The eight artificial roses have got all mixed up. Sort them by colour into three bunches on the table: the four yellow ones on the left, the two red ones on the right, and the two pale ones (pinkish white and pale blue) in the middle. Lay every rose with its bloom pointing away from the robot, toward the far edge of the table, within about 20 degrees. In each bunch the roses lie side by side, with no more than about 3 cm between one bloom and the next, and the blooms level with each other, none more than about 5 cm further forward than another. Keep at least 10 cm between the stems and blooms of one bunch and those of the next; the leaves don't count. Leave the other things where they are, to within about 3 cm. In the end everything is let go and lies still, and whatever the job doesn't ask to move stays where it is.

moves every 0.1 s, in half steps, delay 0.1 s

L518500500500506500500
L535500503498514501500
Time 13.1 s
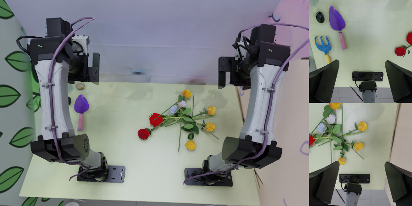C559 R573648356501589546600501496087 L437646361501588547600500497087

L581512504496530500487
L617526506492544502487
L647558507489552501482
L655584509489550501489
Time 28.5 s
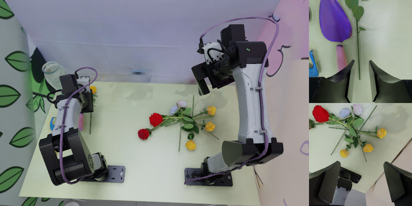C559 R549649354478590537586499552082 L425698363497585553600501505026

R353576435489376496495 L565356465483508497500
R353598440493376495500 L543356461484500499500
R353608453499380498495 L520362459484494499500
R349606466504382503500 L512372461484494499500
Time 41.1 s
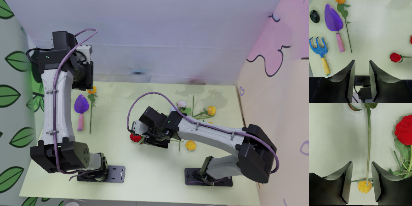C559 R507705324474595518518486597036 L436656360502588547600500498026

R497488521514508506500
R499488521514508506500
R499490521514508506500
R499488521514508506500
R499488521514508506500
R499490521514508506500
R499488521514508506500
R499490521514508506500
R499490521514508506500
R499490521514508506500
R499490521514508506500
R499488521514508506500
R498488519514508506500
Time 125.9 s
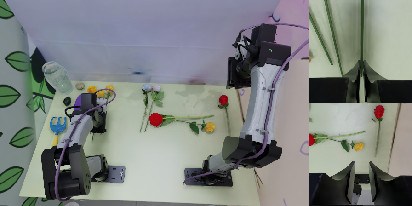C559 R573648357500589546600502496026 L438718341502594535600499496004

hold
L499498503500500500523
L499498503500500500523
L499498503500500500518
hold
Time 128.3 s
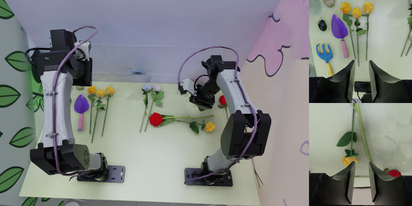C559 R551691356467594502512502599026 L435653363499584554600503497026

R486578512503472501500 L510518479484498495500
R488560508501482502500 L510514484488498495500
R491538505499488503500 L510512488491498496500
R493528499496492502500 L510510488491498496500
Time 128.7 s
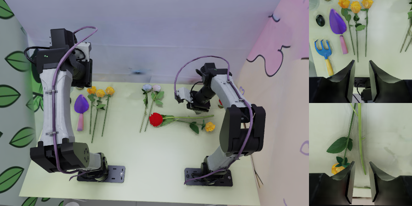C559 R550700358467594501499499600026 L435654362499586550600503496026

R494524492492494502500 L508510489491498496500
R494524487490496503500 L509510491491498496500
R495524485489496501500 L509510491493498495500
R494524483489496501500 L509510491493498495500
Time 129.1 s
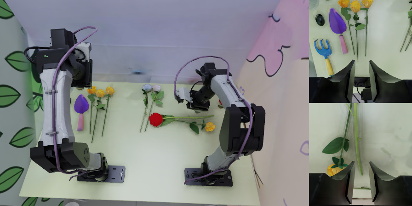C559 R550701360467594503498496600026 L435654361500587550600503496026

R494524483489496501500 L509510491493498495500
R494524483487496502500 L509510491493498495500
R494522483487496502500 L507510492493498495500
R494522483487496502500 L507510492494498496500
R494522483489496501500 L507510492494498496500
R494522483489496501500 L507510492493498495500
R494522483489496501500 L507510492493498495500
R494522483489496501500 L507510492493498495500
R494522483489496501500 L507510492493498495500
R495518485489496501500 L507510492494498496500
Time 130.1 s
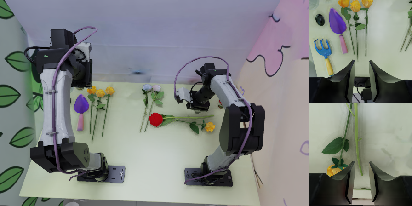C559 R549702359467594502497497600026 L435654361500587550600503496026

R496512488492498502500 L507508492494498496500
R496504493 L506508495494498496500
R496502493 L506508495494498496500
R498502492 L507508496494498496500
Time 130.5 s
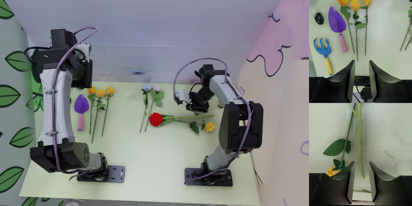C559 R549704358467594499496500600026 L436654361500587549600502497026

R496502493 L507506496
R496502493 L505504497
R498502492 L505504497
R498502492 L506502499
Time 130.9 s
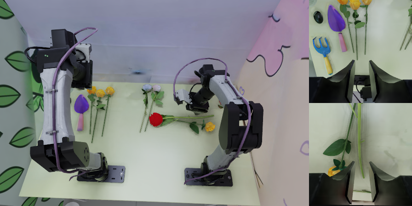C559 R549704358467594499496500600026 L436655360500588548600502497026

R496502493 L506502499
R498520492 L506502499
R498540492 L506502499
R499564494 L506502499
R498574501 L506502499
R498566510 L506502499
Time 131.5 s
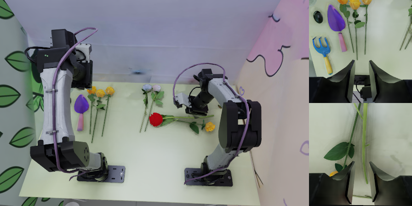C559 R549711356467594496496503600026 L436655360500588547600502497026

R498552514505500502500 L506502499
R497534517508500503500 L506500499
R498528514505500502500 L504500500
R498520510
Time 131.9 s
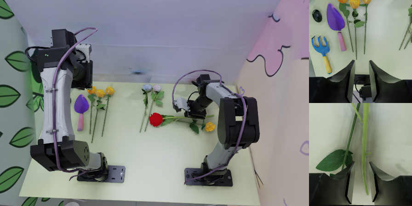C559 R549718356467594496496503600026 L436655360500588547600501498026

R497508508
R498502505
R498502505
R498502505
R498502505
R498502505
R498502505
R498502505
R498502505503500501474
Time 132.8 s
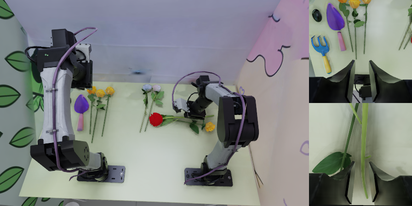C559 R549720357467594496496502600026 L436655360500589547600501498026

R499502503501500502474
R499502498499500503487
R500502491
R500502491
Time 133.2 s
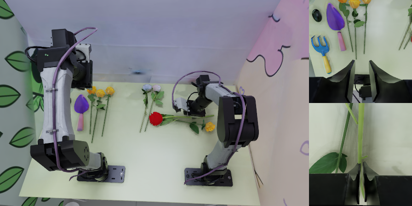C559 R549720358467594499496500600004 L436655360500589547600501498026

R500502491
R499490489
R497476490
R497444490
R499410489
R501376493
R501356488
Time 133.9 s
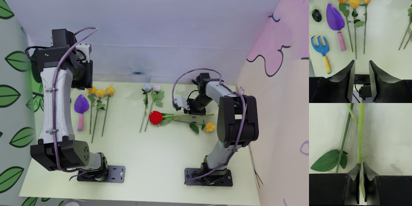C559 R549716359467594498495501600004 L436655360500589547600501498026

R500366478
R501384466494502501497
R503424461491502500497
R502448463491502500497
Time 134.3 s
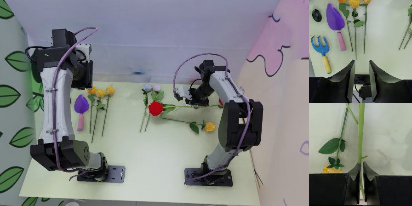C559 R549700362466594500495498600004 L436655360500589547600501498026

R502462468493502499497
R502464477
R503464483
R502464486
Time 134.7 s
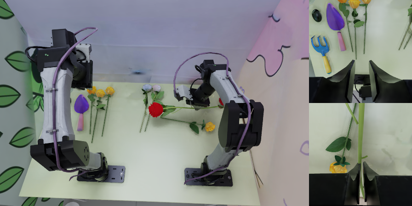C559 R549699359466594496495502600004 L436655360500589547600501498026

R503464487
R503464487
R503464487
R503464487
R503464487
R503468487
R502474486
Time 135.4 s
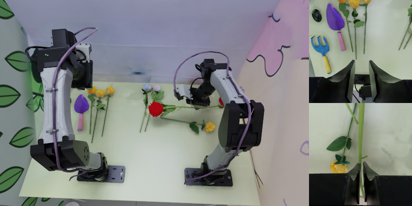C559 R549697359466594496495502600004 L436655360500589547600501498026

R503474487
R502478490
R503482492
R501486493
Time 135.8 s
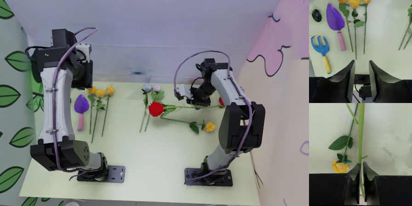C559 R549696358466594497495502600004 L436655360500589547600501498026

R502486495
R502486495
R502486495
R502486495
R502486495
R502486495
R503490496
R501496497
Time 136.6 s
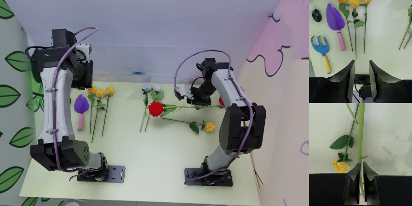C559 R549694358466594497495501600004 L436655360500589547600501498026

hold
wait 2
R511500495500512500497
R517500489500522500497
R533500477500548500497
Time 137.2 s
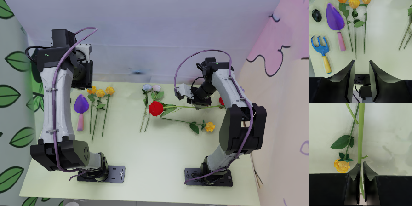C559 R549693358466594498497501600004 L436655360500589547600501498026

R552506465498572501497
R562512460498592501497
R566514467501604502497
R568516470502610499497
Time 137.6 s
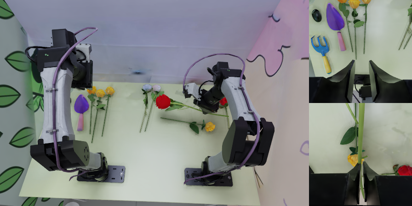C559 R557692350467594509532503595004 L436655360500589547600501498026

R572516475502614499497
R577516475503618496497
R581516475502620495497
R576522477501612493497
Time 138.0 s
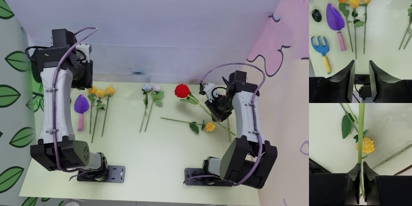C559 R567692342475594525578505562004 L436655360500589547600501498026

R571526482501602493497
R560556490501582493497
R552578496503566492497
R540604504504544491497
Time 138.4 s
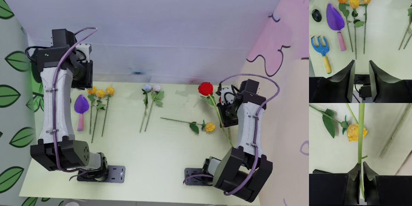C559 R574696337488594531598506518004 L436655360500589547600501498026

R537612515508528489497
R535600525512516487497
R536588531511510486497
R536566531511506486497
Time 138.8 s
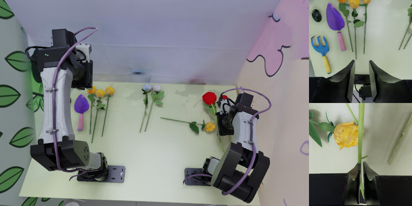C559 R575711334491595530600508505004 L436655360500589547600501498026

R533552526509506487497
R530534520507504487497
R528524515505504488497
R525522510502504490497
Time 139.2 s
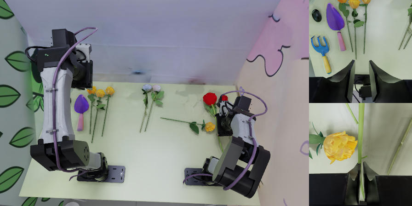C559 R577716336493594533600506504004 L436655360500589547600501498026

R522522504500504491497
R520522504500502491497
R519522502500502491497
R519522502500502491497
R519522502498502492497
R517522503498502492497
R517522503500502491497
R517522503500502491497
R517522503498502492497
R517522503498502492497
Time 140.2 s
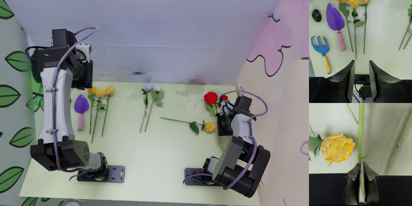C559 R578716337494594535600505503004 L436655360500589547600501498026

R517522503498502492497
R517522503500502491497
R517522503500502491497
R517522503500502491497
R517520503498502492497
R517520503498502492497
R515518504499502494497
R515514504501502493497
R513514504501502493497
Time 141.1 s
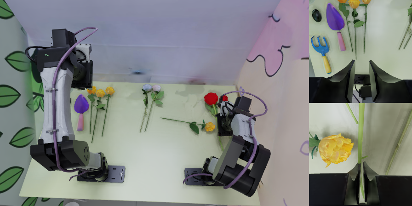C559 R578717337495594534600505503004 L436655360500589547600501498026

R513514504501502493497
R513514504
R513514504
R513512504
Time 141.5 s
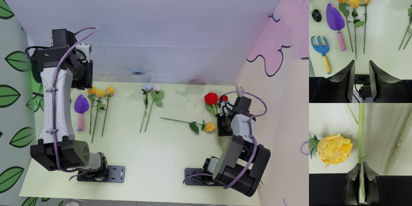C559 R578718337495594534600504503004 L436655360500589547600501498026

R513512504
R513512504
R513512504500500496523
R513512504500500496523
R513512504502500495518
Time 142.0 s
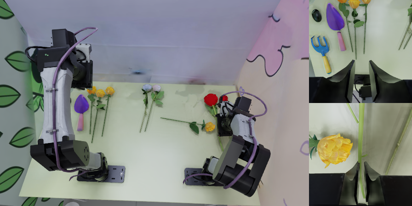C559 R578718337495594534600504503016 L436655360500589547600501498026

R512512505
R512512505
R512512505
R512512505
R511498504 L519500497500512500500
R511482504 L540500495500524500500
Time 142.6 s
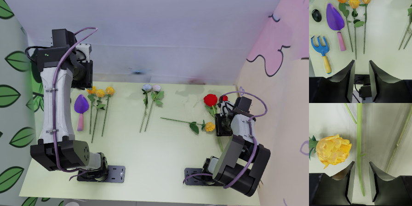C559 R579718337496594534600504502026 L436655360500589547600501498026

R508442503 L594500491498556501500
R509404504 L633500484495584503500
R514366531507502496500 L664500478493604504500
R514354546510504497500 L670500477492610506500
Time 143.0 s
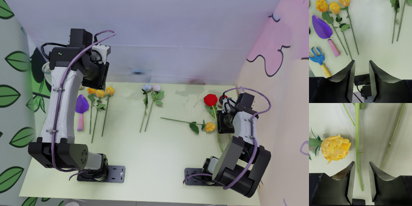C559 R580710340497593536600502502026 L453655360514589544595500468026

R512358559510508502500 L671508479492608506500
R508366565509512504500 L670514477491606509500
R500376554504510507500 L667540476494600510500
R495376538502508508500 L667564476494598510500
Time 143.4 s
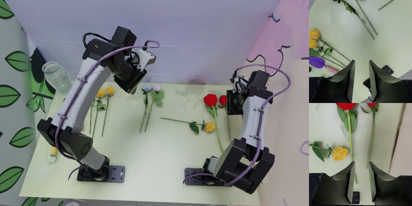C559 R585686352502588547600499499026 L484655357533591526562500421026

R491374513497506508500 L666594479496592509505
R487374496493504508500 L673608493501586506505
R482382482490502507500 L678616502505580502500
R479390477487502509500 L677618505506576499500
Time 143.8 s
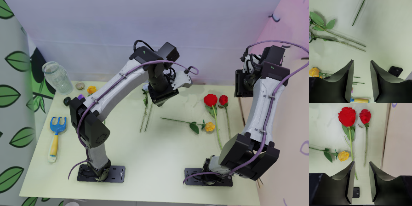C559 R587663359504585552600498496026 L511671351533594503518496402030

R479422472485502510500 L659616509507564496500
R480450474485500510500 L640612510509554495500
R479486472484500508500 L598604509508540494500
R482500478486500507500 L572596511508530494500
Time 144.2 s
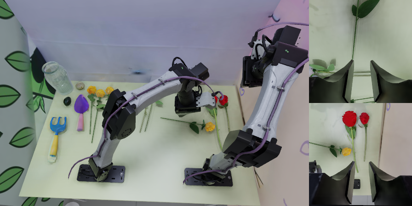C559 R587648358503586551600499495026 L534691350529595492487496401030

R486504485491500505500 L544572511505518493500
R488500495496500504500 L522562509503512496500
R490498498 L509546504501508497500
R493498499 L505534502500508500500
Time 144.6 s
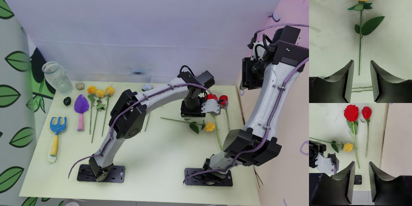C559 R586649356502588548600501495026 L541700351531595493479499402030

R491498500 L503526501498506501500
R491498500 L502522499
R493498499 L502522499
R493498499 L500522500
R491498500 L500522500
R493498499 L500522500
R493498499 L500522500
R491498500 L500522500
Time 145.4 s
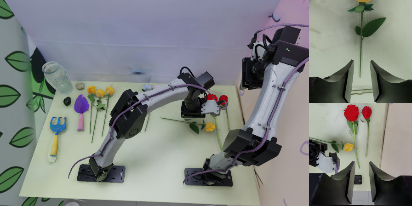C559 R586649356502588548600501495026 L541701351532595493478500402030

R491498500 L499520498
R493498499 L496514497
R493498499 L496510497
R493498499 L496506497
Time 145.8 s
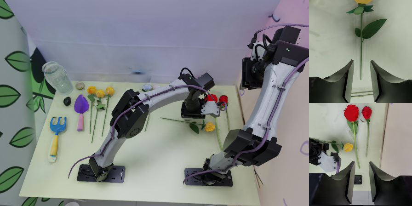C559 R586649356502588548600501495026 L542703351531595492476499403030

R491498500 L496506497
R491498500 L495506498
R494496501 L495506498
R494496501 L495506498
R495496503 L495506498
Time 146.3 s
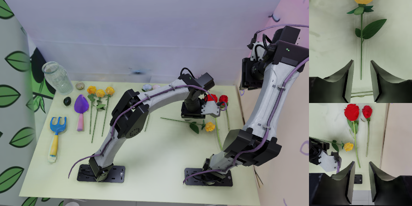C559 R585649356501588547600501495026 L542703351532595492476499403030

R495496503 L495506498
R495498503 L496506497
R495496503 L497504499
R495498503
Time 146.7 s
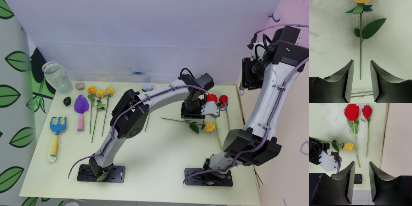C559 R585649356501588547600501495026 L542703351531595491476499403030

R495498503
R495496503
R495498503 L496520502
R495498503 L496538502
R495496503 L497560504
R495496503 L501566506
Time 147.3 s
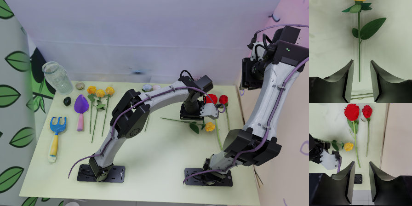C559 R585649356501588547600501495026 L541708350530595490476498403030

R495496503 L506558508
R495498503 L509546509504500496500
R495498503 L513528512505500493500
R495498503 L513516512505500493500
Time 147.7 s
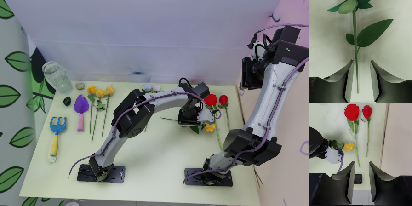C559 R585648356501588547600501495026 L540718350528595489476496403030

R495498503 L511508508504500496500
R495498503 L508502507
R495498503 L503500505
R494498501 L500500504
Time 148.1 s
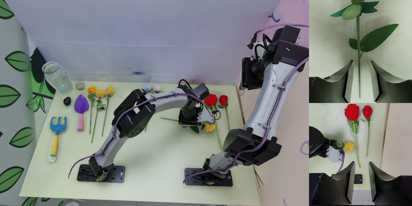C559 R585648356501588547600501495026 L541719350530595491475498403030

R496498500 L502498504
hold
hold
L500498504
L500498504
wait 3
L501498502500500500470
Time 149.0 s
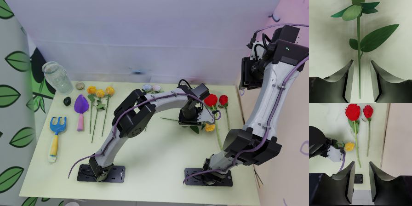C559 R585648356501588547600502495026 L541719350531595491475499403030

L501498502500500500470
L501498502500500500485
hold
hold
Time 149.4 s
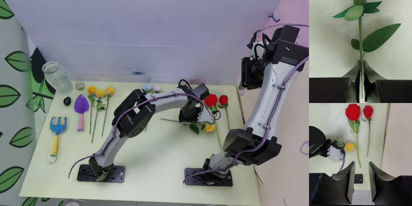C559 R585648356501588547600502495026 L541719350531595491475499403004

hold
L501486502
L501474502
L502442504
L498414501
L494390496
L487380491
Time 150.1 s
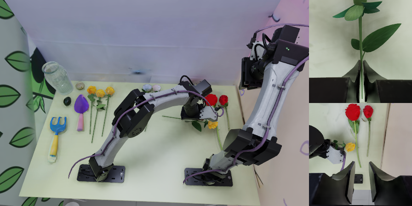C559 R585648356501588547600502495026 L544712352532594492475500403004

L480390488
L476404483496500506498
L473438482496500506498
L473464482495500507497
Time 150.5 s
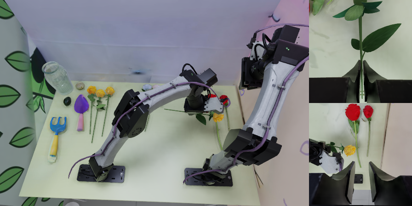C559 R585648356501588547600502495026 L545697353534594493475502403004

L477480485496500506498
L483480488
L487478493
L490478494
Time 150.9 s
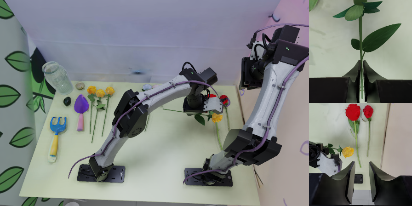C559 R585648356501588547600502495026 L543697352531595491475499403004

L490478494
L490478494
L490478494
L490478494
L490478494
L490478494
L491478496
L494478496
L497478499
